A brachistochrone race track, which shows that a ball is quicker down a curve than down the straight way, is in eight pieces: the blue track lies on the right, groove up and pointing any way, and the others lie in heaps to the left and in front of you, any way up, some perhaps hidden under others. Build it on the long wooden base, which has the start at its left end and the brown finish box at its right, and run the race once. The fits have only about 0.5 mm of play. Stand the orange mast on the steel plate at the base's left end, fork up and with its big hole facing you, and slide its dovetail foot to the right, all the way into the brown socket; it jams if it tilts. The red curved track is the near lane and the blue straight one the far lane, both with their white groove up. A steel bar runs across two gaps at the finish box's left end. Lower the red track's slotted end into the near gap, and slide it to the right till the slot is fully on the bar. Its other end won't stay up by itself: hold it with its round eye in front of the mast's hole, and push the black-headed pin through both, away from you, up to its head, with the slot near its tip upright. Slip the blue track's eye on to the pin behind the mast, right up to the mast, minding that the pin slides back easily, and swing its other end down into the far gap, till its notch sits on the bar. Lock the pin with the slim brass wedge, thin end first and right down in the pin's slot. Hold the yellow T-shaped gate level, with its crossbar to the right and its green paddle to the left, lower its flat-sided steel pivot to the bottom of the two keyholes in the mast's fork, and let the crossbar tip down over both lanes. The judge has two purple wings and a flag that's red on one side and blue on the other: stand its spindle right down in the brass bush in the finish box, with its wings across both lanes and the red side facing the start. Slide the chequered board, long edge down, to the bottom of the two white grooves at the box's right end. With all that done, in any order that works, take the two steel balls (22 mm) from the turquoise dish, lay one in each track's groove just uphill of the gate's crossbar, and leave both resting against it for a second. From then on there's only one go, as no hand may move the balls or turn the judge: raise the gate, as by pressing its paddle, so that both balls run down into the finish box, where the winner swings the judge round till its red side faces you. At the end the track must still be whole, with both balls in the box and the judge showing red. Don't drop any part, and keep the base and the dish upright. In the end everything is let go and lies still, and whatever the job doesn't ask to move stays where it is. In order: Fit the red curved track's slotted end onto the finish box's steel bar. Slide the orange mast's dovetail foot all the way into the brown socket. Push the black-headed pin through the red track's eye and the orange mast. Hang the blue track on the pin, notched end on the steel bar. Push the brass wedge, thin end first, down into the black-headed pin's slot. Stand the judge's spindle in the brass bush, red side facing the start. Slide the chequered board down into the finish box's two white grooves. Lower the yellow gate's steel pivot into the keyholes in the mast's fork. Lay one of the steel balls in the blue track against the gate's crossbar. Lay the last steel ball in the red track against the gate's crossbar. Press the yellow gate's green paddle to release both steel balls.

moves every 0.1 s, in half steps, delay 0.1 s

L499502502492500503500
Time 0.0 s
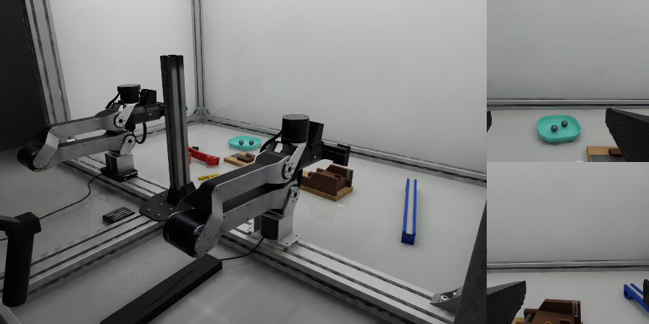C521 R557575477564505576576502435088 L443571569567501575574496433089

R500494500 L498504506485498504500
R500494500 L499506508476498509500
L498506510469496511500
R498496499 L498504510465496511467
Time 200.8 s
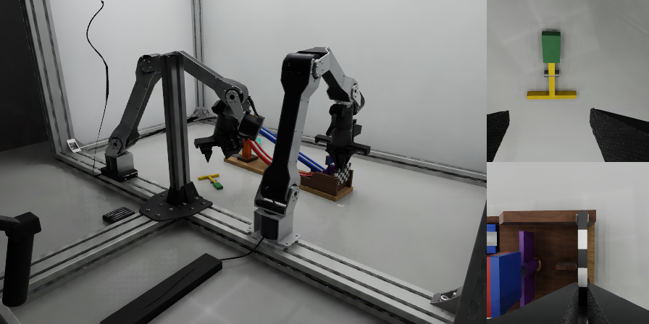C521 R572606502511599511572500430006 L479603519478587545410500456064

R502506501
R502506501
R502506501
R502506501
R502506501
R502506501
R502506501
R502506501500500500522
R502506501500500500522
R499504497500500500516
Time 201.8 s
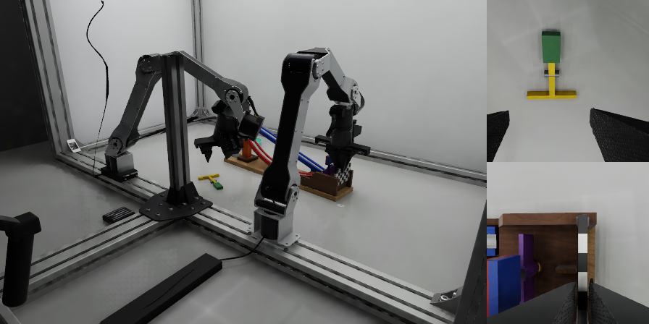C521 R572607503511599512572500430025 L479603519478587545410500456064

R500498496
R501496498
hold
hold
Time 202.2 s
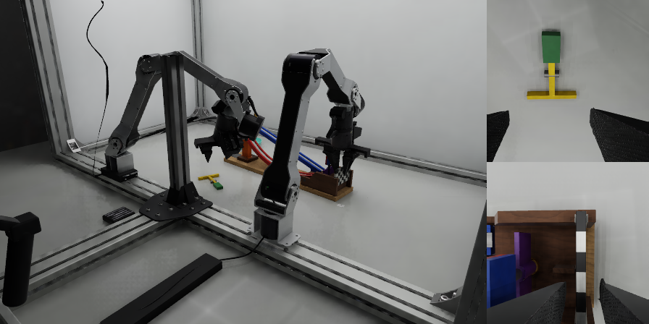C521 R572608502511599512572500430027 L479603519478587545410500456064

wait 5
R498488499 L502520496500500500479
R496476500 L503540493500500500479
R493464497 L503562493501498503489
R494458499 L498566495
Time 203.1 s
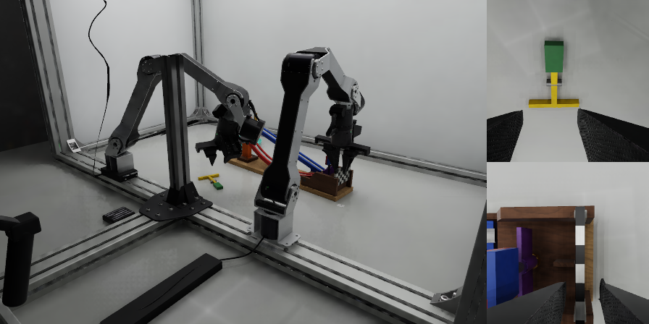C521 R571605501510599510572500430027 L480609518479587545410501456043

R496466500 L497550497
R497472501 L495538502
R496476498 L496534505
R494476499 L493534506
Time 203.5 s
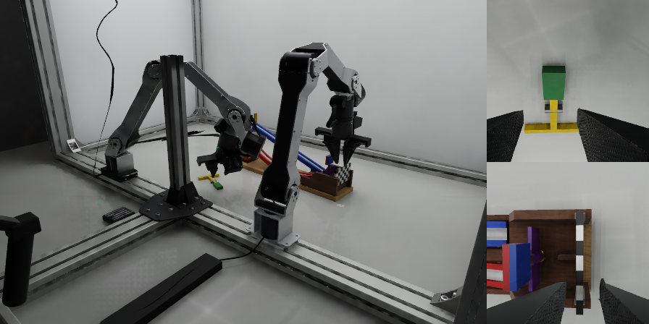C521 R571599501511599511572500430027 L480617518479587545410501456043

R496480500 L493530506
R496488500 L495522507
R497496501 L494518508
L493516510
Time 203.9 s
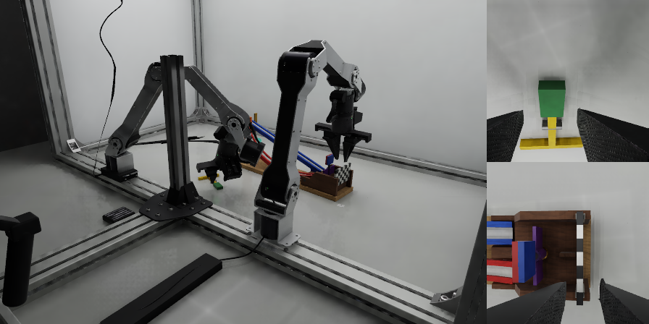C521 R571597501511599511572500430027 L480622519478587545411501455043

L493516510
L494514508
L494514508
L497508507
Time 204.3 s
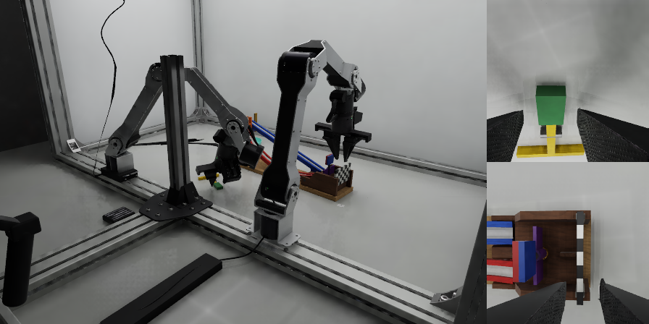C521 R571596501511599511572500430027 L479624520478587545411501455043

L498504506
L498502504
L498502504
L498502504
hold
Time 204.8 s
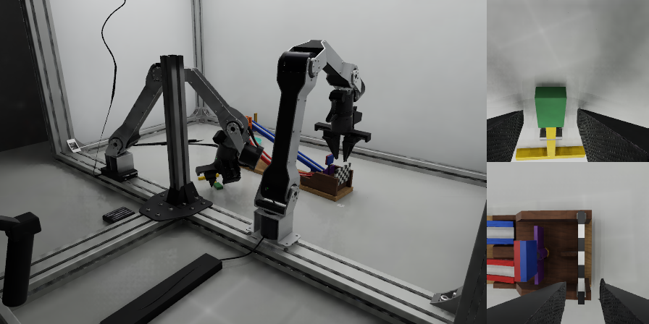C521 R570596501511599511572500430027 L479625520478587545411500455043

hold
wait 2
L500500500500500500460
L500500500500500500460
L500500500500500500473
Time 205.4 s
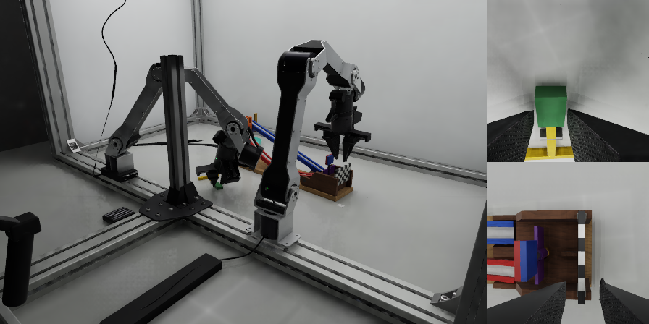C521 R570596501511599511572500430027 L479625520478587545411500455020

L500500500500500500482
L500500500500500500482
L500500500500500500482
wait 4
L501488498
L503474499
L503454499
L505440498500498496490
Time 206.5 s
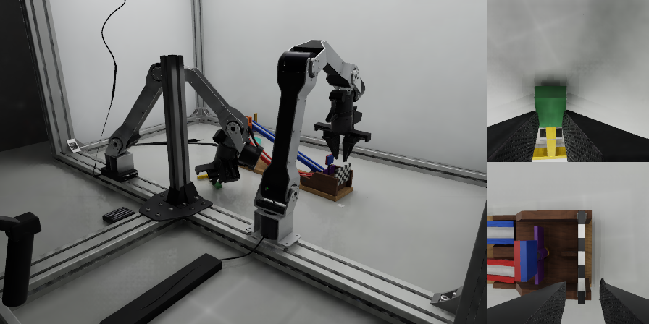C521 R570596501511599511572500430027 L478622521476586545411499455020

L510434498497490492490
L513436501497484492490
L517444505497472488490
L519452506496466485490
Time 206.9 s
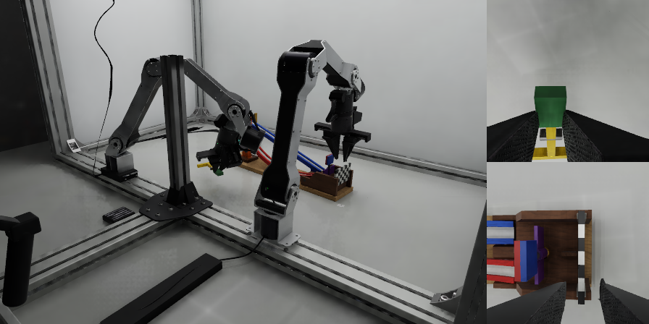C521 R570596501511599511572500430027 L480611522476587542416503446020

L521456507495464487490
L520456509495462487490
L520456509496462485490
L516456509495462487490
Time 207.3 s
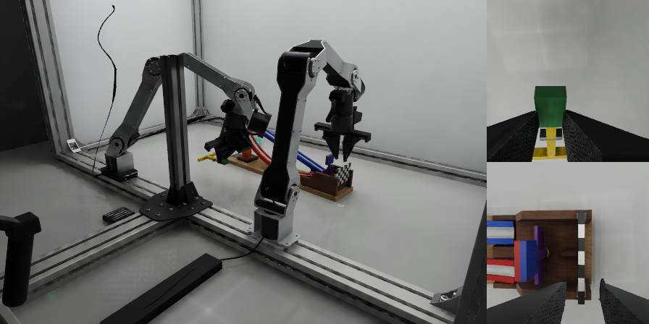C521 R570596501511599511572500430027 L483603524474590534433508426020

L513454510495462487490
L514452513495462487490
L512450512495462487490
L512450512497462488490
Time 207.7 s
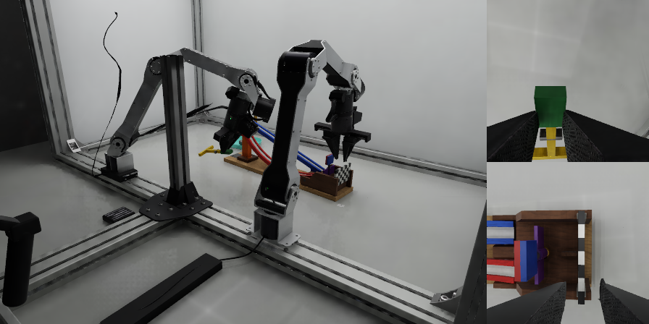C521 R570596501511599511572500430027 L485596527473593524456510411020

L512454512497462488490
L514460513495462487490
L518468514495462487490
L522474514496462485490
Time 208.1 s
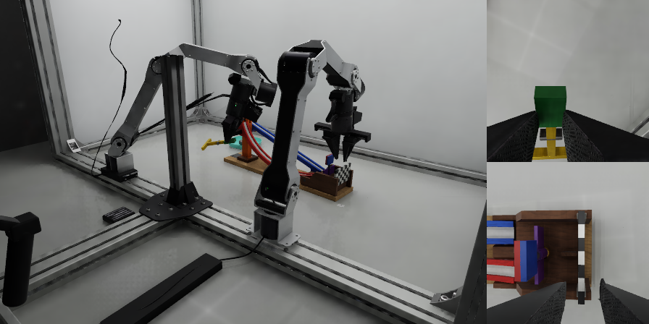C521 R570596501511599511572500430027 L488589530476596515482511402020

L527480514496462485490
L528484516495462487490
L530484517495462487490
L530484517496464485490
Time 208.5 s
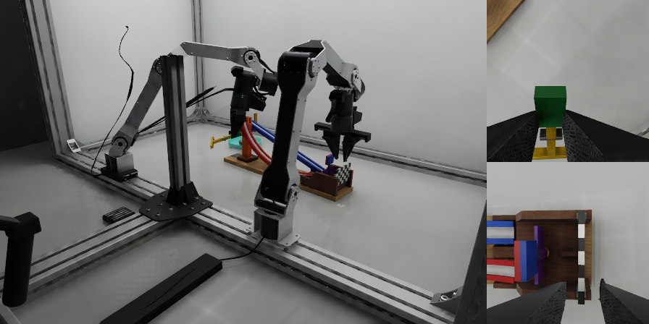C521 R570596501511599511572500430027 L493586534482598507510509401020

L529482519493464486490
L530482521493462486490
L529482523495462487490
L527480523493464486490
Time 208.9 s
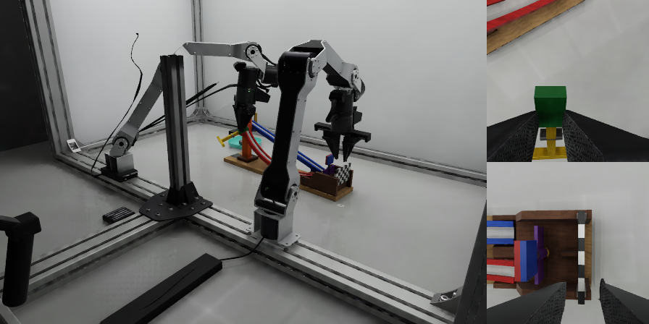C521 R570596501511599511572500430027 L499584538490599501536504407020

L527480523493464486490
L526478526493462486490
R496486509 L526478526492462488490
R491470516503498497500 L525478528490462487490
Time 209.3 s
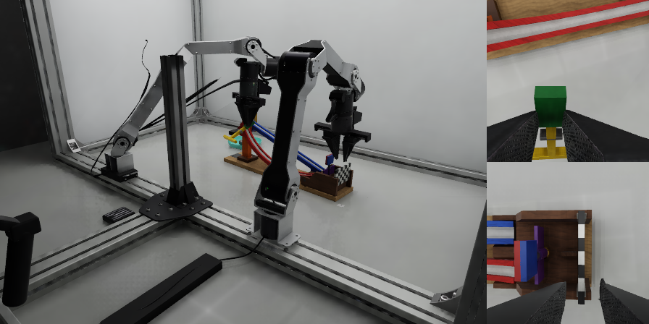C521 R570596501510599511572500430027 L504580544499600495559496419020

R481466540513492495500 L523478527490464487490
R469468557518488493500 L521478526492466488490
R474476545514490493500 L514482517495478491490
R467484547516488494500 L512484514494482493490
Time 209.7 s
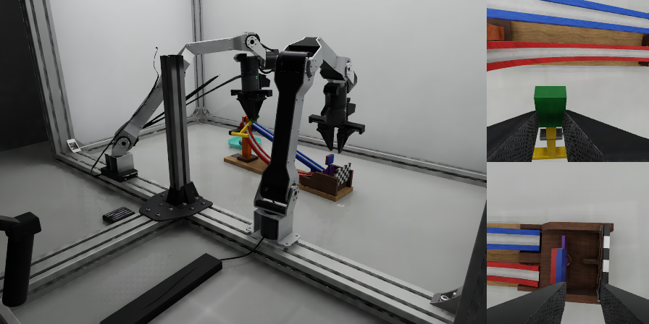C521 R566591508513597519575502434027 L508577550508599491574488434020

R459490554519488495500 L512484514492478492490
R451492564522486494500 L511484520493474491490
R444494559519484495500 L513482521493474491490
R442490556521484496500 L513480521491476490490
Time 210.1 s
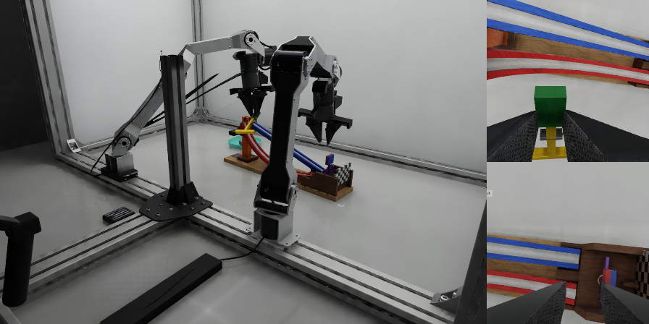C521 R559588520515593533580507441027 L509576553513598489584483448020

R440488555521484496500 L513480521491476490490
R439486552520484498500 L512482523492474492490
R435486551522484499500 L512482523491476490490
R434484548522484499500 L510480522491476490490
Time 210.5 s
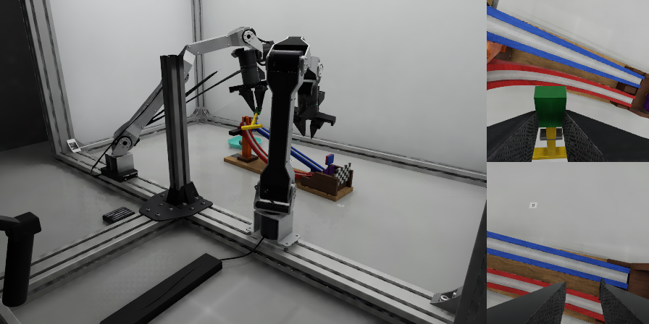C521 R548586530514587547586513451027 L512573558520597486590476464020

R430484542522482500500 L509478524491474490490
R430482537521482502500 L510476522491476490490
R429482535519484502500 L509480524491476492490
R428480532521484502500 L506486522490476493490
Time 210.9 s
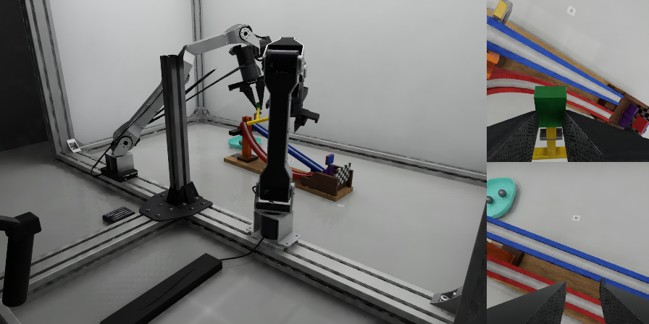C521 R535583538507580559590520462027 L513570564528595486593469482020

R425480529521484502500 L500486520490478493490
R424480526521484502500 L498486519489478495490
R423478522520484504500 L495490517486476496490
R422476519520482504500 L489492515486476498490
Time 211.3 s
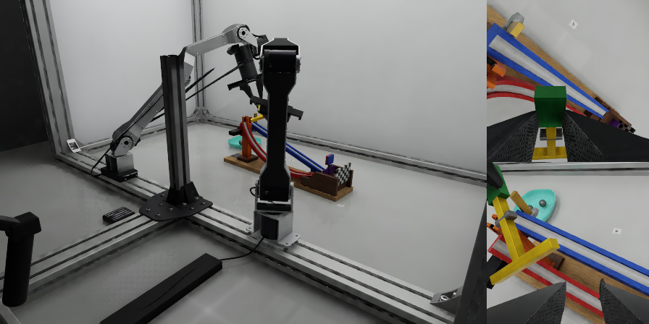C521 R521579543500571570593526474027 L513569568533593484594467500020

R430478516517484505500 L488498512486478503490
R435480509516486504500 L484498513483476504490
R439482506514488504500 L479500513479470504490
R462488503509492504500 L474508515476468505490
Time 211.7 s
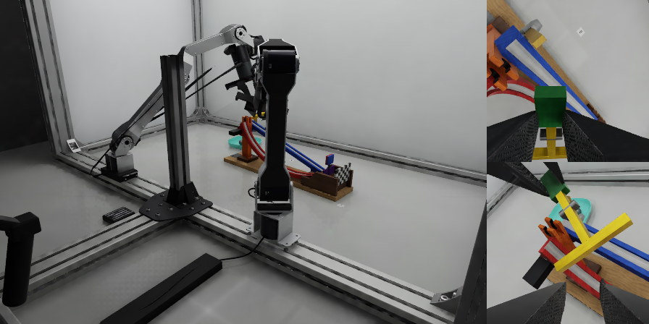C521 R509575546491563577594530486027 L510570572533592479593471521020

R484494502504496502500 L473508512478468506490
L472506510478468506490
L474506511477468508490
L473508512477468508490
